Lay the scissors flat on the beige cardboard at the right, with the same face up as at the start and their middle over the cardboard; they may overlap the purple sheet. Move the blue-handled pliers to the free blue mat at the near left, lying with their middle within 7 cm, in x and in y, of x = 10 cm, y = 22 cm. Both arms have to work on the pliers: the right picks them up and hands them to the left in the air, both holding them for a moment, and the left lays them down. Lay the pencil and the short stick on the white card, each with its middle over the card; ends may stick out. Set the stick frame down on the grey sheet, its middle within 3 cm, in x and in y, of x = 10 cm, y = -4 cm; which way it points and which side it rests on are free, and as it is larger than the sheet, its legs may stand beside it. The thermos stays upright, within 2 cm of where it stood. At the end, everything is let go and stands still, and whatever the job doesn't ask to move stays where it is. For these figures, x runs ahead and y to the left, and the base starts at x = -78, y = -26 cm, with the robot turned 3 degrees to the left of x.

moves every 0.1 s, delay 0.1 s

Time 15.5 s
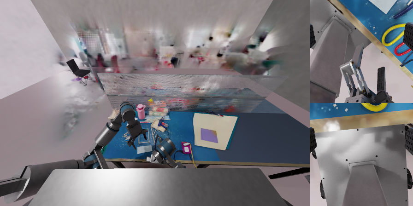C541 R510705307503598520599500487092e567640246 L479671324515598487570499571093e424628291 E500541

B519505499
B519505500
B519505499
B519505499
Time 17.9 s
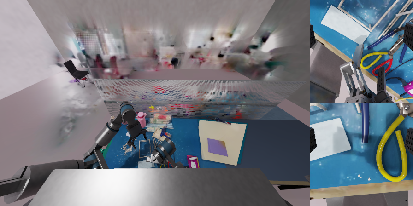C542 R508705305503598520599500487092e565641244 L477672323515598487570499571093e422628290 E500541

B519505500
B518505499
B518505499
B514504500
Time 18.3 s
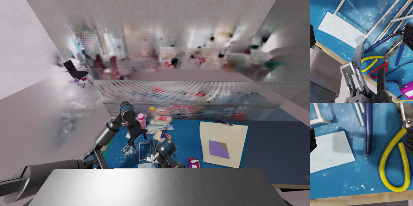C542 R508704303503598520599500487092e565639242 L477670321515598487570499572093e422626287 E500541

B509503500
B505502499
hold
hold
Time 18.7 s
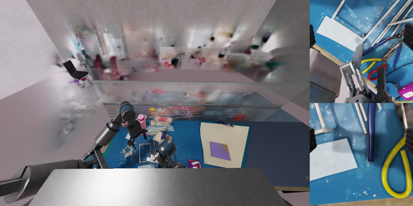C541 R508703306502598520599500489092e566639246 L476670323515598487569499572093e422626289 E500541

hold
hold
R502504496500500500460
R504508493500500500460
R504509492500500500460
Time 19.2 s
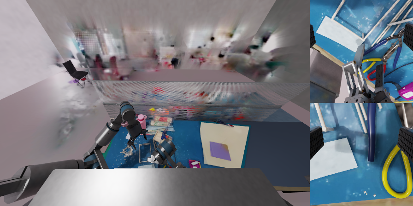C541 R508704305502598521599500489070e567639245 L476670323515598487569499572093e422626289 E500541

R504509493500500500466e513505504
R504508494500500500482e514505507
R503506496500499500494
R503506496
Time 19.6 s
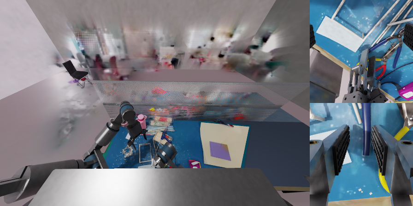C541 R510708302502598520599500489025e571641245 L476670323515598487569499572093e422626289 E500541

R503506495
R503505496
R502504497e508502507
R501504498e508502509
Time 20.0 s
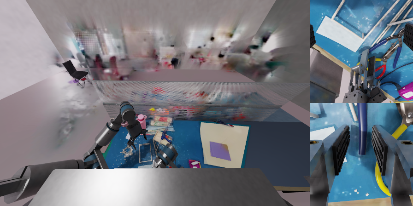C541 R511710300502598520599500489025e573641244 L476670323515598487569499572093e422626289 E500541

R501504500
R500505500
R500505500
R500504500
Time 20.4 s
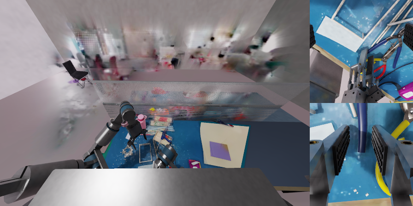C541 R511712300502598521599500489025e575642246 L476670323515598487569499572093e422626289 E500541

R500504500e505501507
R500504500e505501509
R501504501
R501504500
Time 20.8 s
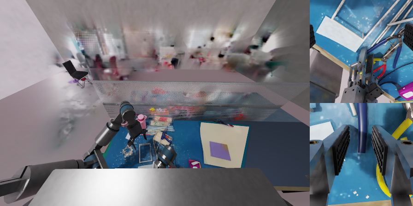C541 R511714300502598520599500489025e576642247 L476670323515598487569499572093e422626289 E500541

R500504500
R500505500
R500504499
R500502499e503500506
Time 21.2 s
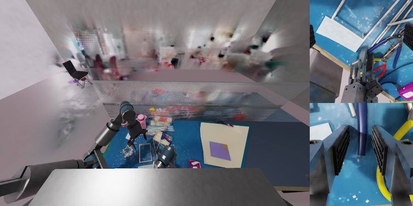C541 R511715300502598521599500489025e577642248 L476670323515598487569499572093e422626289 E500541

Re502500507
hold
hold
hold
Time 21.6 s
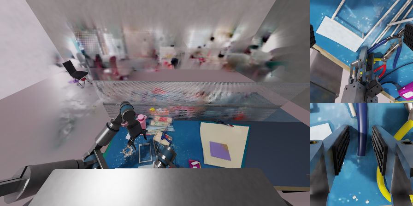C541 R511715300502598521599500489026e578642249 L476670323515598487569499572093e422626289 E500541

R500500500499501500474
R500500500500501500474
R499501500500500500487
R501501500500500500494
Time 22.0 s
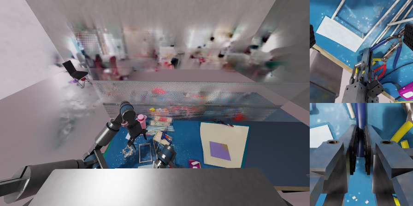C541 R511715300502598520599500488007e577642250 L476670323515598487569499572093e422626289 E500541

R500498500500500500494
R500500499500500500494
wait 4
R500494500
R500488500
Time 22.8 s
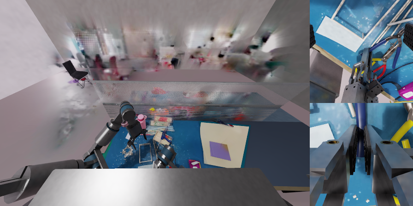C541 R511715300502598520599500489007e577642249 L476670323515598487569499572093e422626289 E500541

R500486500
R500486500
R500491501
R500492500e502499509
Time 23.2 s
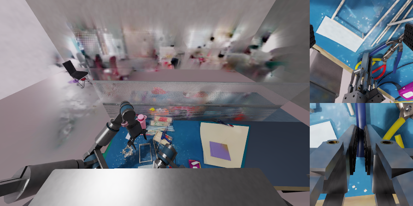C541 R511710299503598520599500488007e577642250 L476670323515598487569499572093e422626289 E500541

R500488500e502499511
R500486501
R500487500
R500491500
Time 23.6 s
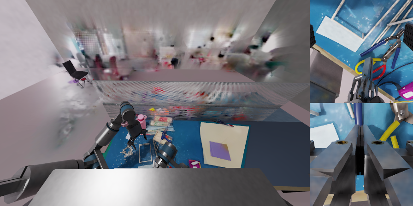C541 R512705299503598520599500488000e576642253 L476670323515598487569499572093e422626289 E500541

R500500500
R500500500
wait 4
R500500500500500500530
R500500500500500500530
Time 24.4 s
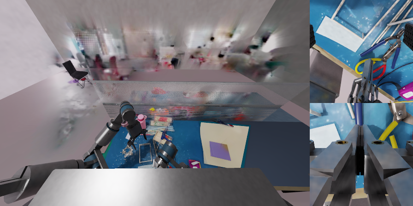C541 R512703299503598520599500488003e576641253 L476670323515598487569499572093e422626289 E500541

R500500500500500500523
R500500500500500500505
hold
hold
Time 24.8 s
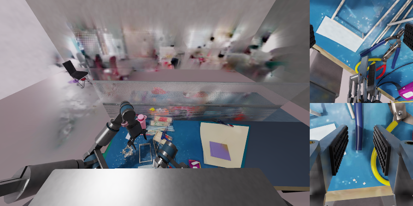C541 R512703299503598520599500488029e576641253 L476670323515598487569499572093e422626289 E500541

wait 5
R500506500
R500510499
R500510499
R500510499
R500509498
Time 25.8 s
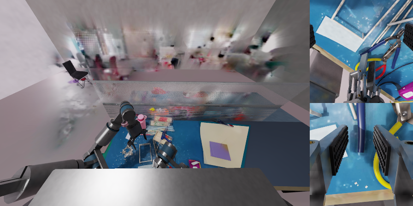C541 R511706300502598520599500489029e576642253 L476670323515598487569499572093e422626289 E500541

R500508499
R499507500e503500505
R500506499e503500506
R501504500
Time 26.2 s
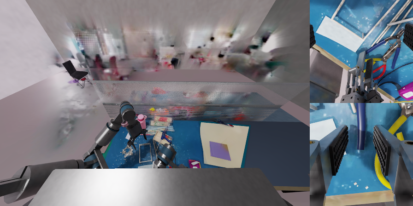C541 R511710298502598520599500489029e578642253 L476670323515598487569499572093e422626289 E500541

R500505500
R500505500
R500504500
R500504500
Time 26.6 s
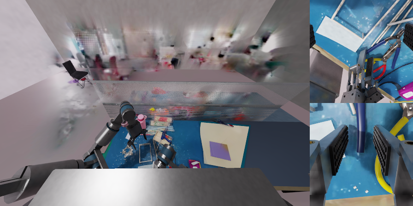C541 R511711299502598520599500489029e578642253 L476670323515598487569499572093e422626289 E500541

R500505500
R500505500
R500504500
R500504499
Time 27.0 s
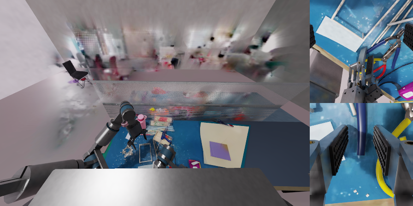C541 R511713299502598520599500489029e579642253 L476670323515598487569499572093e422626289 E500541

R500504499
R500504500
R500505500
R500504500
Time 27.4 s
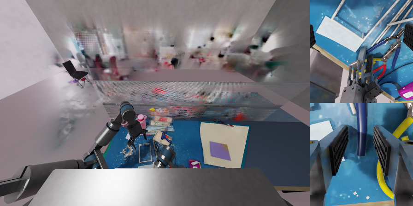C541 R511715299502598520599500489029e579642253 L476670323515598487569499572093e422626289 E500541

hold
hold
hold
hold
R500501500500501500471
